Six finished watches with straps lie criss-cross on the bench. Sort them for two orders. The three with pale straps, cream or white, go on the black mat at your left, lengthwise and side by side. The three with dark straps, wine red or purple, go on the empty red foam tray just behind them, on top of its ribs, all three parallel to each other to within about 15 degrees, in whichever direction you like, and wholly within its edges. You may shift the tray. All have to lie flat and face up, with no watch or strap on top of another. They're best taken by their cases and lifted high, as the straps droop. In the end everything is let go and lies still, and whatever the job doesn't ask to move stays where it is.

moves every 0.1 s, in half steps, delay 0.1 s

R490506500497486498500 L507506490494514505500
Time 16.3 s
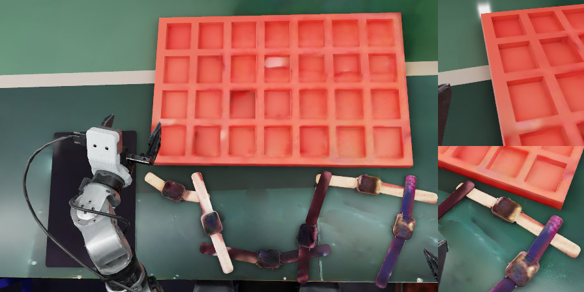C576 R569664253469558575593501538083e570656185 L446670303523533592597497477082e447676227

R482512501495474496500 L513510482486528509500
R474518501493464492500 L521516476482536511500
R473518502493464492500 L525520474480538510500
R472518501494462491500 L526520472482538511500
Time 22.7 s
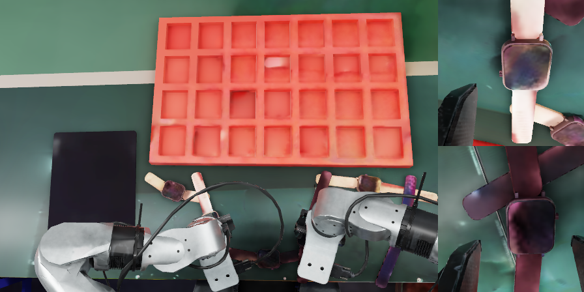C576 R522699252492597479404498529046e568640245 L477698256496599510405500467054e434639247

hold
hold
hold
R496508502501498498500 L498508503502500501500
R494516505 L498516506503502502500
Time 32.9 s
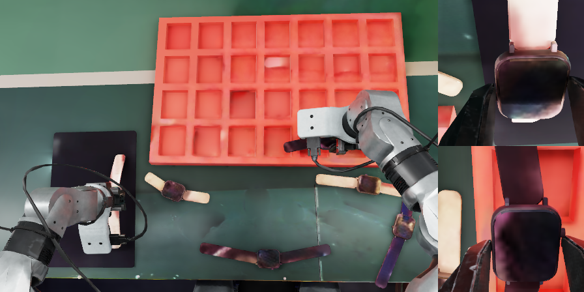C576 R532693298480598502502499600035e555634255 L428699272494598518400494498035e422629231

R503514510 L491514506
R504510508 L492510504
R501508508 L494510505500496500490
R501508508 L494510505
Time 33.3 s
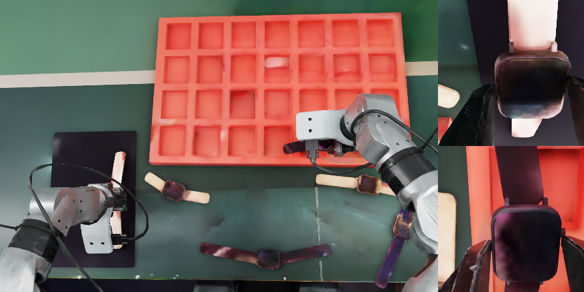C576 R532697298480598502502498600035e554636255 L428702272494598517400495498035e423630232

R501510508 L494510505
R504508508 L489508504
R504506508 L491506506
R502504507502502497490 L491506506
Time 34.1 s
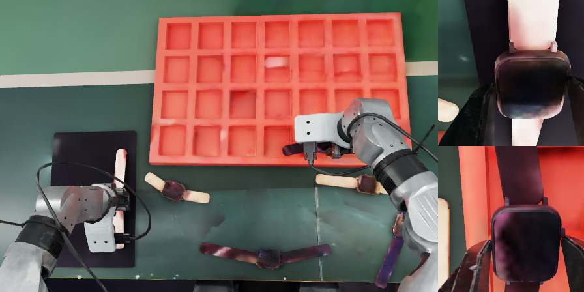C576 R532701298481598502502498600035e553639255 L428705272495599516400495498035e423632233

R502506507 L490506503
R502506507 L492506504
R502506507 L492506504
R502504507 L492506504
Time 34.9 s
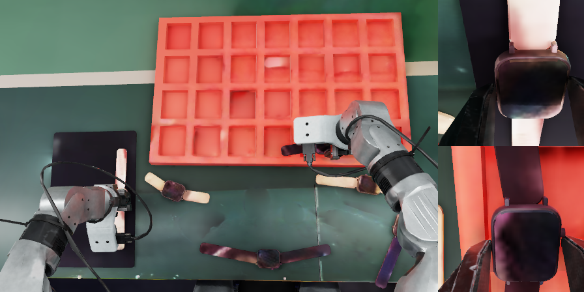C576 R532704298480598502502498600035e551641255 L428708272495599515400495498035e424633234

R502496507 L492498504
R502496507 L493498502
R502496504 L496498502
R500496503
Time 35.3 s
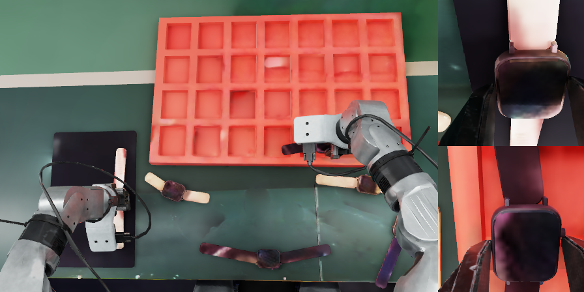C576 R532704299481598503502497600035e551641255 L427708273494599516400495497035e424633234

hold
hold
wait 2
R498500499500498500515 L500500500498500499516
R498500499500498500515 L500500500498500499516
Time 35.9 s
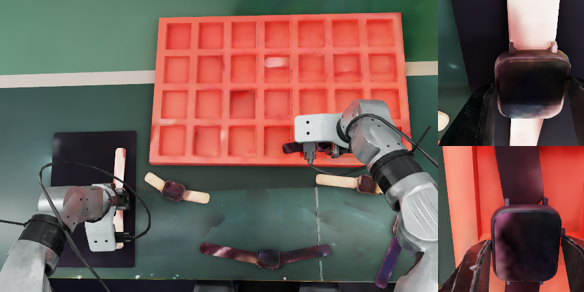C576 R533704299482598504503497600036e551640255 L427707273494599516400495497035e424633234

R498500499500498500514 L500500500498500499514
hold
hold
hold
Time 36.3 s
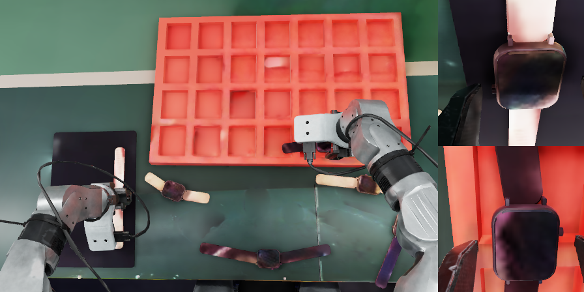C576 R532704299481598504502496600050e551640255 L427707273495599516400495496049e424633234

hold
R503488500 L500488500
R502476501 L500476500
R500480500 L500480500
R499480494 L504478498501498498500
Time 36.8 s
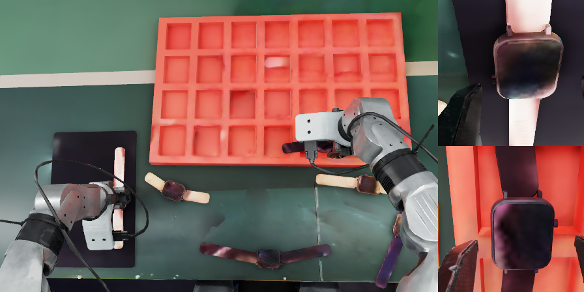C576 R533701299482598504502496600050e552639255 L426705273494599516400495497049e424632234

R500476493499498502500 L507474500501496498500
R503468492499496502500 L509466502504494498500
R499468492498494503500 L509466502502494497500
R500468490498494503500 L507464500502494497500
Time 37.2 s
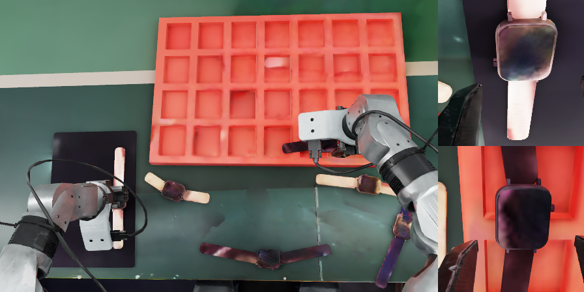C576 R534697299483598504500496600050e555636255 L427701273494598517400495495049e423630232

R500468490498494503500 L510466500502494497500
R499472492 L510470500501494498500
R504480485498490503500 L514478501501490496500
R509488479499484502500 L518484503499484494500
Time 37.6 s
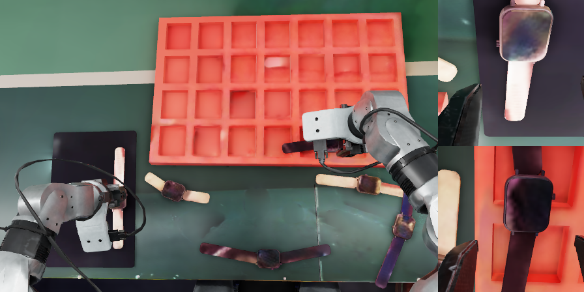C576 R535691297482598502496497600050e557632254 L427695273493598517401495491049e423628231

R514488475499478502500 L522484504500480493500
R513490472498478499500 L522484507502478494500
R515496471498476499500 L524490505502478494500
R516500472500476500500 L522496504500476493500
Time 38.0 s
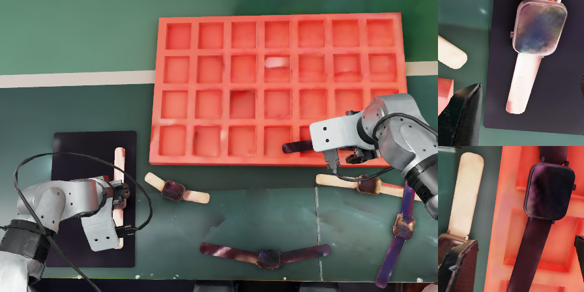C576 R539689293483598499484498599050e562630251 L431693273494598516402497479049e423627231

R516504472500476500500 L523498503499476492500
R516506472500478500500 L522500501498478493500
R516508472498478499500 L524502501498480493500
R516508472500478500500 L523504503498478493500
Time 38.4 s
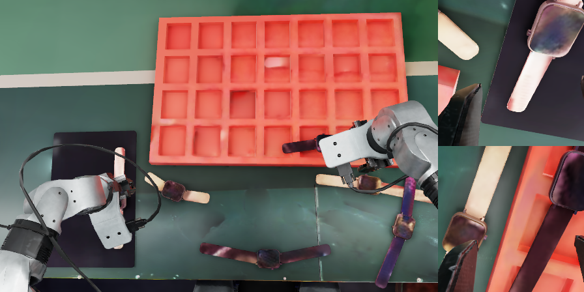C576 R542689288484599498470497595050e566629248 L434693274494599515406500467049e423627231

R517508471500476500500 L523504503498476493500
R517508471500478500500 L522504501498478493500
R516508472500478500500 L523504500498478493500
R516510472498478499500 L523504500496478495500
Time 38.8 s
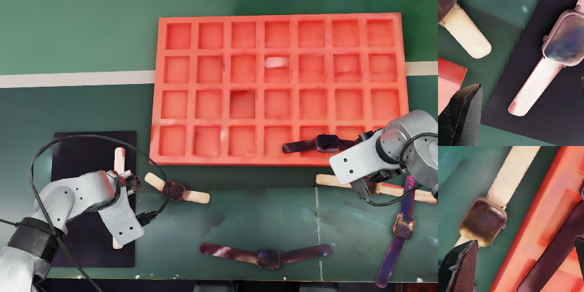C576 R546690284485599496458498591050e569628245 L436693275495599514411502455049e423628232

R517510471498478499500 L526502499495478494500
R516508472500478500500 L524502501495478494500
R516508472500478500500 L523502500495478494500
R516508472500478500500 L523504500495478494500
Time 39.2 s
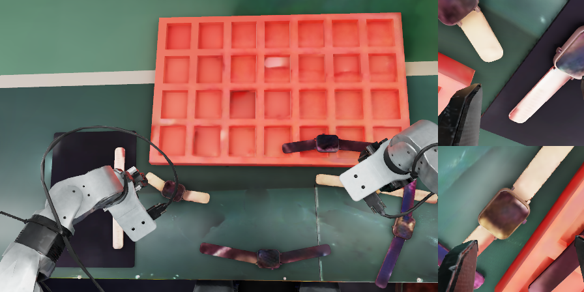C576 R549690280487599494448498585050e571627242 L440693275496599511416503445049e423628233

R517510471500478500500 L524502498495478494500
R519510469500478500500 L524502498495478494500
R519510469500478500500 L526500499495478494500
R517508468498478499500 L524500501495478494500
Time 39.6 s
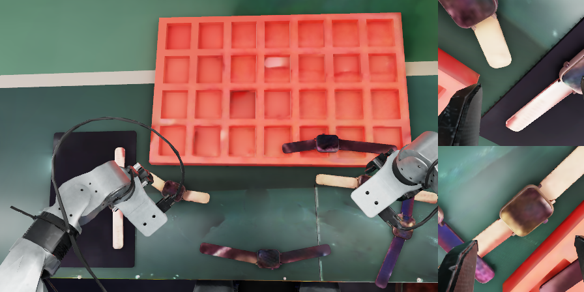C576 R553691275489599494436498576050e573627239 L443694275497600508425503434049e424629234

R517508468498478499500 L526500502495478494500
R516508469498478499500e513508480 L526500502495478494500
R519510469500478500500e513508480 L527498501495480494500
R515506474502478501500 L524498501493480492500
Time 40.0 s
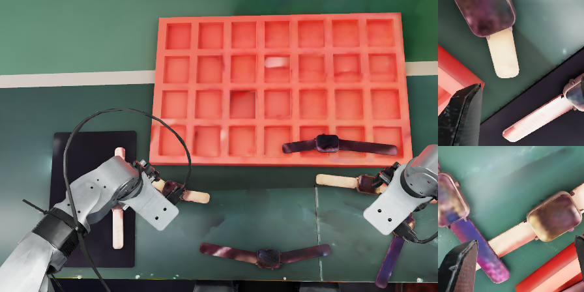C576 R556692270492599492427500569050e575626236 L446694275498600505432502426049e425630236

R515502477502478501500 L526498502493478492500
R513506472500478500500 L526498502494478491500
R516508472500480500500 L523498503496478492500e502514507
R516508472500482500500 L523498500495482494500
